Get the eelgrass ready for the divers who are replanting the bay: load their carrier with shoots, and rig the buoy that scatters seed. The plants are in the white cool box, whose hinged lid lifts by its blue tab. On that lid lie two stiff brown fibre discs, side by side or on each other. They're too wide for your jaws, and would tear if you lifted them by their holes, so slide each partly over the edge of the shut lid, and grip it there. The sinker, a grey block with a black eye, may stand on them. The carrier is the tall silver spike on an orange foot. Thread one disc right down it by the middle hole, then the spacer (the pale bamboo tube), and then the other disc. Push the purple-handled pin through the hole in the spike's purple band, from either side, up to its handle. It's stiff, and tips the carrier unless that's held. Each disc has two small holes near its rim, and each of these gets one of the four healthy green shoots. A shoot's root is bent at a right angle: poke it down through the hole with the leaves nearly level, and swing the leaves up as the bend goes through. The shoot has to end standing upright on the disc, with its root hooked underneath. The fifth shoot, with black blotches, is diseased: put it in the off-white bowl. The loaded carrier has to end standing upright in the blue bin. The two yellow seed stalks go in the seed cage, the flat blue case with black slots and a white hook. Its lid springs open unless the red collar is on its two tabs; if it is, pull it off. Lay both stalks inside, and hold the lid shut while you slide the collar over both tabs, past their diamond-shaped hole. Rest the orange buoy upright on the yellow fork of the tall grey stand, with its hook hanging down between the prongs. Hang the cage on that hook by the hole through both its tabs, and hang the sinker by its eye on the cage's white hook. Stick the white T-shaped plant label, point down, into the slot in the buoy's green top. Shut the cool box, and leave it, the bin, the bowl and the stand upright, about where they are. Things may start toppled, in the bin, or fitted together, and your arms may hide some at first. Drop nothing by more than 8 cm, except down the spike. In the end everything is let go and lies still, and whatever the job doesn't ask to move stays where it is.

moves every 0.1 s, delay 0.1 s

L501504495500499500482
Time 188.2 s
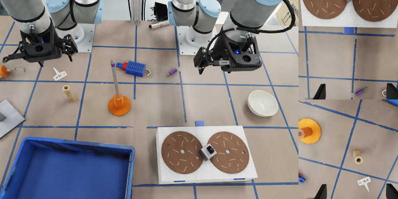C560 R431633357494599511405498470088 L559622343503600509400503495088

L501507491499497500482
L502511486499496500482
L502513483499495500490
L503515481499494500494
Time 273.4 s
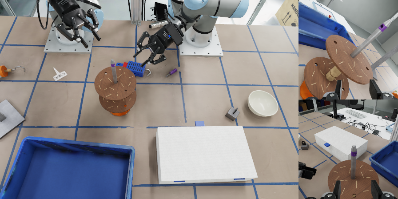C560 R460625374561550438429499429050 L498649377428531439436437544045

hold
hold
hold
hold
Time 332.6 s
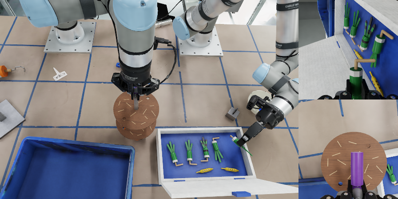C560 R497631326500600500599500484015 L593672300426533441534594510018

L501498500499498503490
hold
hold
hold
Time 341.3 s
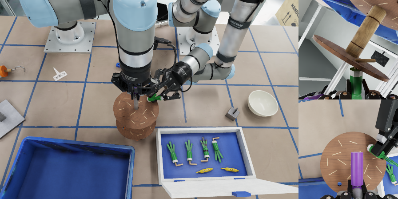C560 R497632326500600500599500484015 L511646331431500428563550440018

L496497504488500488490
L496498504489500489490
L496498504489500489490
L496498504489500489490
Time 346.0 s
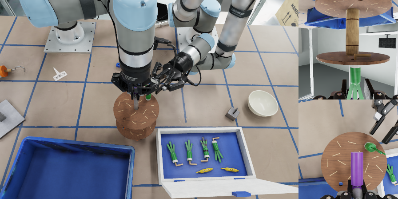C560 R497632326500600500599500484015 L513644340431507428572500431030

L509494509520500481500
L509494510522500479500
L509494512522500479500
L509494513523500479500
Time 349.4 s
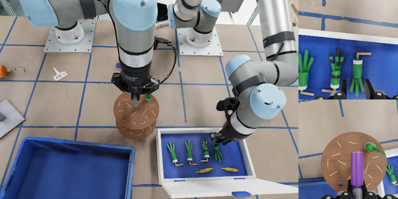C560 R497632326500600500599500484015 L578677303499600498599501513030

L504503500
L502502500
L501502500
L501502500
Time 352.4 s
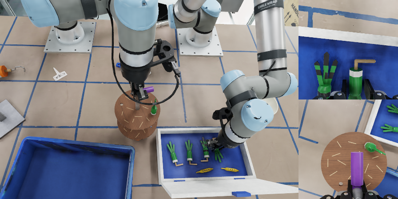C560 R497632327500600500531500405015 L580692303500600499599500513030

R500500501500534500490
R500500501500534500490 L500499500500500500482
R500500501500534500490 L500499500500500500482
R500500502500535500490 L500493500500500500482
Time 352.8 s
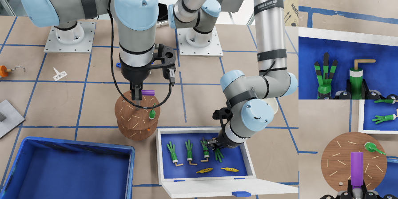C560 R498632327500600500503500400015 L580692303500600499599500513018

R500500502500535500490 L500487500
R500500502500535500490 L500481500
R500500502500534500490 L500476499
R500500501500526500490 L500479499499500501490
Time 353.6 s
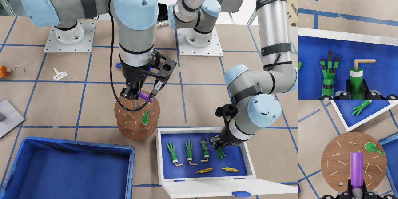C560 R498632328500600500453500412015 L579686303496600498599505514018

R500499502500533500490 L498485498487490525490
R500499502500534500490 L498485498485490527490
R500500502500534500490 L498486498485490528490
R500500502500534500490 L499485498485489528490
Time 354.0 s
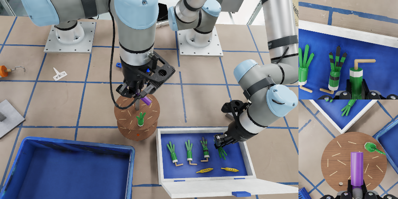C560 R498631328500600499431500427015 L579683303477596487595526520018

R500500502500534500490 L499485498485489528490
R500500502500534500490 L499485498485489529490
R500500502500534500490 L499485498485489529490
R500500502500533500490 L499485499485490528490
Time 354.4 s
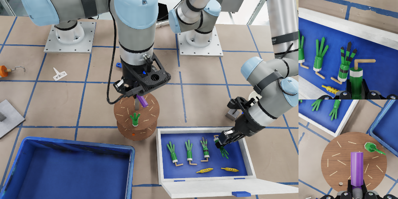C560 R498632328500600499414500450015 L578681302457586473584550523018

R500500501500526500490 L500488499488492522490
R500500501500525500490 L500488499489492520490
R500500501500523500490 L500490499490493519490
R500500501500521500490 L500491499491493518490
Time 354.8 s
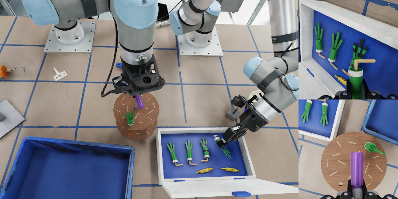C560 R498632328500600499404500472015 L578678302443572461570568523018

R500500502500521500490 L500491499491493518490
R500500502500520500490 L500492500491494517490
R500500502500519500490 L500492500492494516490
R500500501500517500490 L500493500492495514490
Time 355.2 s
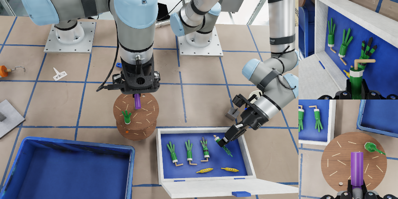C560 R498632328500600499401500489015 L578676301435560453558579521018

R500500501500516500490 L500493500493495513490
R500500501500515500490 L500494500493495513490
R500500501500515500490 L500494500494495513490
R500500501500515500490 L500494500494495513490
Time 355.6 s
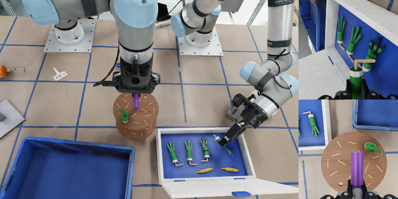C560 R498632328500600499400500503015 L578675301431549446547586518018

R500500501500514500490 L500494500494496512490
R500500501500510500490 L500494500494496512490
R500500501500507500490 L500494500494496511490
R500500501500504500490 L500494500494496512490
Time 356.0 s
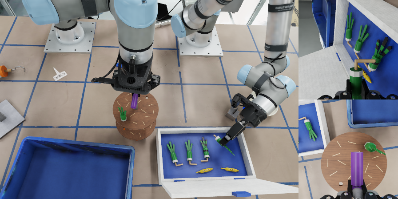C560 R498632328500600499401500514015 L577673301429539442538591515018

L500494500494495512490
L500495500495496511490
L500496500496497509490
L500497500497498506490
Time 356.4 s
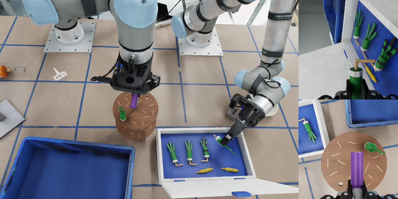C560 R498632328500600499401500516015 L577672301428529437528595512018

L500498500499499503490
hold
hold
hold
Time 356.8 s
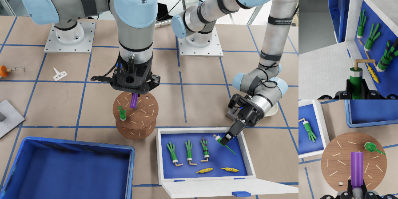C560 R498632328500600499401500517015 L577672301427526436525596511018

hold
L499499500
L492497501
L481494503499500498490
L467490506498500497490
L453486510498499496490
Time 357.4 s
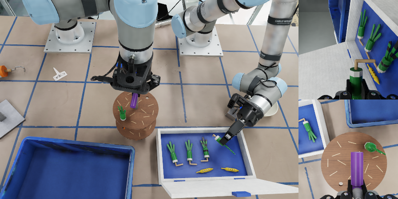C560 R498632329500600499401500517015 L576671301428526436525596511018

L441481514497499496490
L431475519496498496490
L424469524494497497490
L419462529492496499490
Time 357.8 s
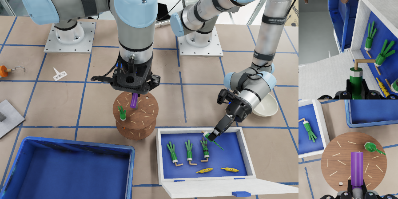C560 R498632329500600499401500517015 L563667304429527435528596509018

L417456535491496501490
L417451540489496504490
L420448546488496506490
L424446550487497509490
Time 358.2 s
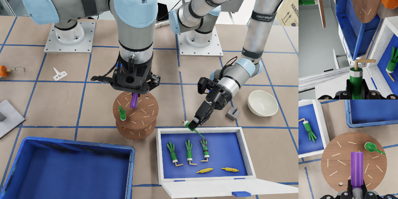C560 R498632329500600499401500517015 L544658312431523431528596504018

L430446553487497510490
L438448553488498511490
L448453550489499511490
L458460544491500510490
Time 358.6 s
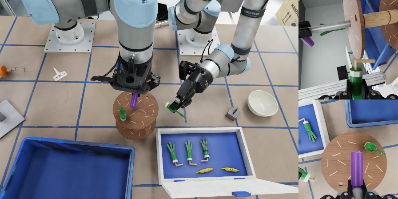C560 R498632329500600499401500516015 L527645324432510427521598495018

L470470534493501508490
L481481523495501505490
L489489514497501503490
L494494508
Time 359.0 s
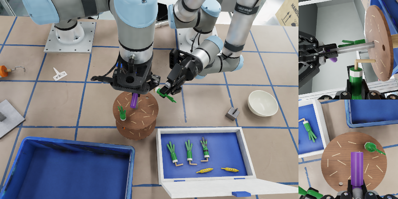C560 R498632329500600499401500516015 L519638332432501427514598489018

L497497504
L498498502
L498499501
L499499501
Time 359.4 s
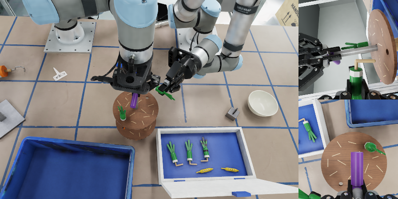C560 R498632329500600499401500516015 L518637334431500427513598488018

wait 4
L495501497
L491503493
L487506490
L485509487499499500490
L487512488
L489514490499499499490
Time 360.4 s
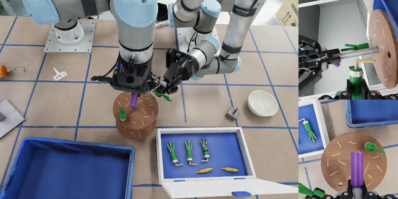C560 R498632329500600499401500517015 L515637332431499427513598487018

L492515494498499498490
L495516496498499498490
L496517498495500495490
L497517499493500492490
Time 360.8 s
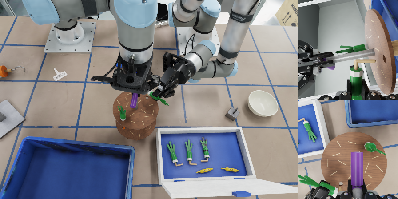C560 R498632329500600499401500517015 L513641330432499427514598486018

L498516500489500488490
L498515500487500485490
L499512500486500484490
L499510500486500484490
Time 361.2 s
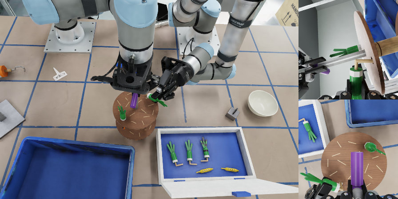C560 R498632329500600499401500517015 L513644330432499427522595478018

L499507500487500486490
L499506500488500487490
L499504501489500488490
L499503501489500489490
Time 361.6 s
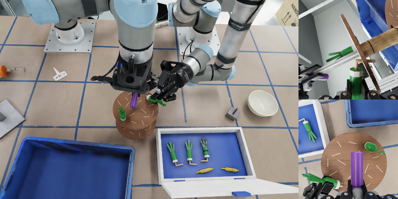C560 R498632329500600499401500517015 L513646330432499427533588467018

L499502501490500489490
L499502501490500489490
L498502501490500489490
L498501501490500489490
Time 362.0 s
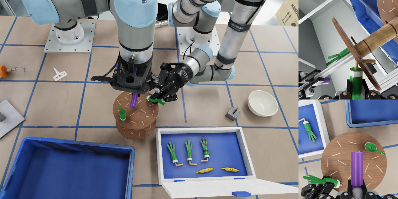C560 R498632329500600499401500517015 L513646330432498427541582460018

L498501501490500490490
L498500501490500490490
L497500501490500490490
L497500502490500489490
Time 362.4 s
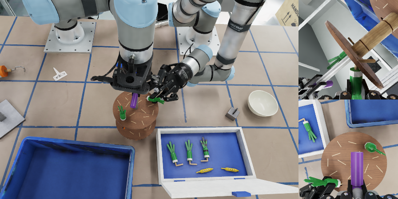C560 R498632329500600499401500517015 L512646331432498427548574453018

L497500502489500488490
L497500503489500487490
L496499503487500486490
L496498504485500484490
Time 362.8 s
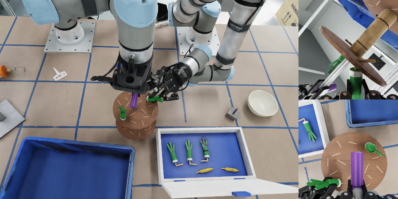C560 R498632329500600499401500517015 L512646331431498427554565447018

L495498504484500483490
L495498505483500482490
L496498504487500486490
L496499504487500487490
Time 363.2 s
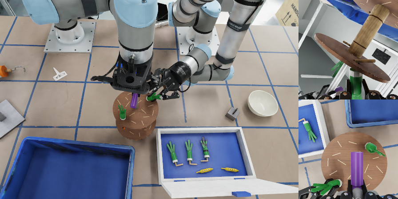C560 R498632329500600499401500517015 L511645332431498428562549439018

L496499504488500488490
L496499504489500489490
L496500504489499488490
L496500503490499489490
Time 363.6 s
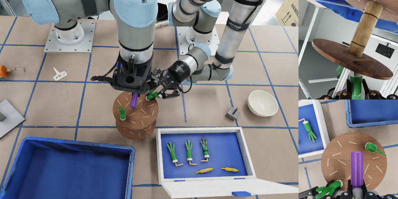C560 R498632329500600499401500517015 L510645333431497428566536435018

L496500503490499489490
L496500503491500490490
L497500503491500491490
L497500503492500491490
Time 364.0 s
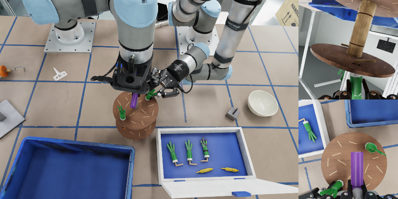C560 R498632329500600499401500517015 L509645334431497428570525433018

L497500503492500491490
L496501503492500491490
L497501502493500493490
L497501502493500493490
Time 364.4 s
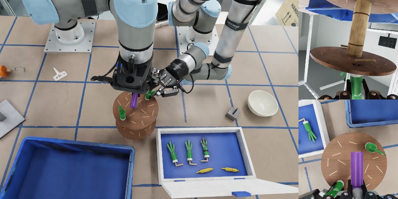C560 R498632329500600499401500517015 L508644334431497428571515431018

L497501502493500493490
L497501502493500492490
L497501503492500491490
L498502502494500493490
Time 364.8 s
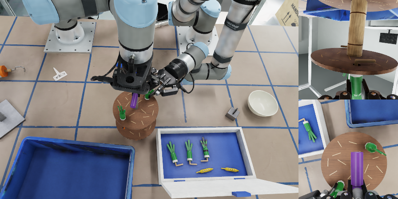C560 R498632329500600499401500517015 L508644335430497428572506430018

L498501502496500495490
L499501501497500497490
hold
hold
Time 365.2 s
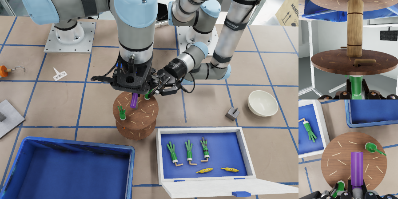C560 R498632329500600499401500517015 L507644335430497428572500430018

hold
hold
hold
hold
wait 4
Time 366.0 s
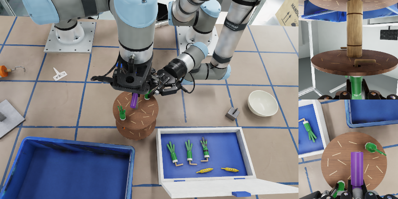C560 R498632329500600499401500517015 L507645336430497428572499430018

L500500500501500500514
L500500500501500500512
L500500500500500500512
L500499500500500500512
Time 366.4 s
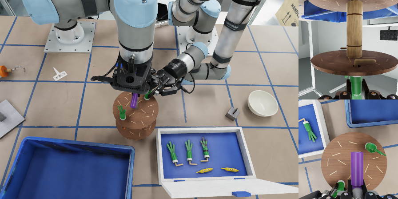C560 R498632329500600499401500517015 L507645335430497428572499430019

L500499501500500500510
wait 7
L504500504
L508500508
L512500512
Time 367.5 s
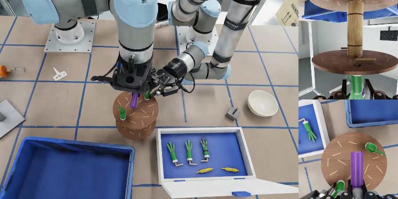C560 R498632329500600499401500517015 L507645336430498428572499430030

L515500515
L512500512
L511499511505499505500
L510498510510498508500
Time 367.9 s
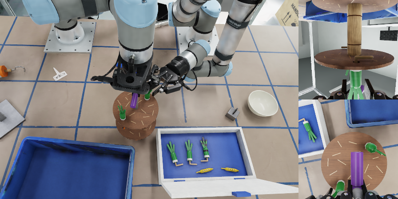C560 R498632329500600499401500517015 L510645339430498428572499430030

L509496508517498513500
L508495507521497516500
L507494505524497519500
L506494505526496520500
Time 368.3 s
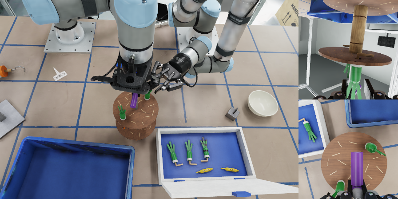C560 R498632329500600499401500517015 L512644341432500427572514432030

L506494505527496521500
L506494504527496521500
L506494505527496521500
L506494504527496521500
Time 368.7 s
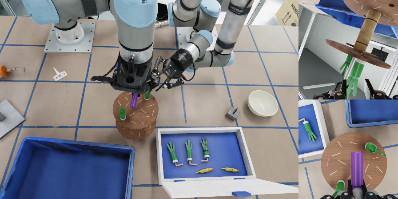C560 R498632329500600499401500517015 L513642342433505426569540440030

L506494504527496521500
L506494504527496521500
L505494504527496521500
L505494505527496521500
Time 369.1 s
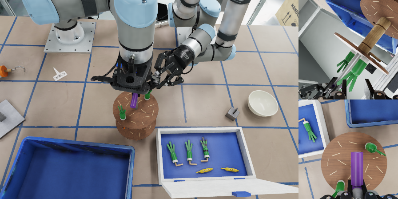C560 R498632329500600499401500517015 L515641343434511425562564454030

L505494505527496521500
L505494505527496521500
L505494505527496521500
L505494505527496521500
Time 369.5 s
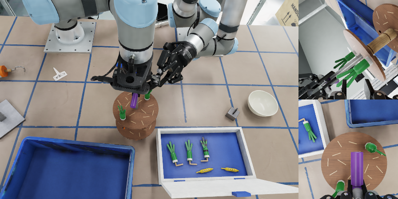C560 R498632328500600499401500517015 L516639345435516426551582473030

L505494505527496521500
L505494505527497521500
L504495504521497516500
L503497503515498511500
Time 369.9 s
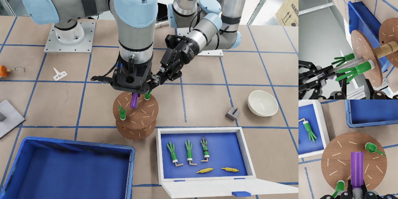C560 R498632328500600499401500517015 L517638346434521428536593494030

L502498501509499506500
L501499500504500503500
hold
hold
